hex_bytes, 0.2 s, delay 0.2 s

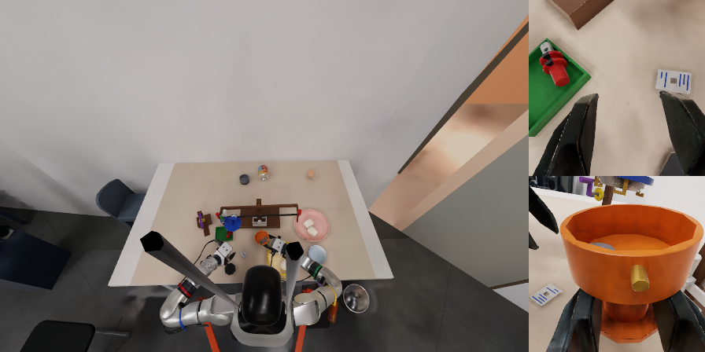R -11 963 375, -88 8 46, 43 -26 87, 32. L -167 1007 335, 44 64 63, 74 15 -66, 44. Camera 1077, 0 78 63, 100 0 0

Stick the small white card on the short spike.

800800800800800800FFF81786F82C73C76884B72E
